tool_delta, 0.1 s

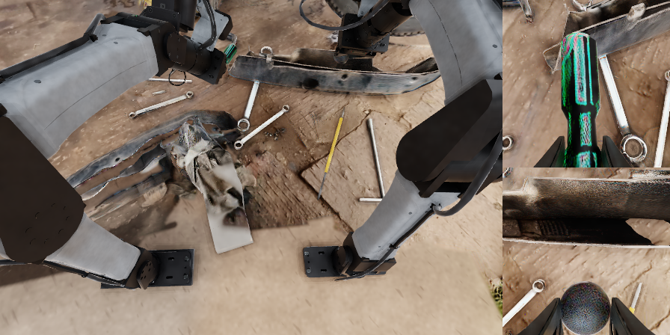R 239 392 442, -6 91 42, 99 9 -5, 33. L -76 408 406, 32 76 56, 87 0 -50, 24. Camera 598, 2 94 33, 100 -2 0

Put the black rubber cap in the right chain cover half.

R513517528500498499490 L500500500500500500487
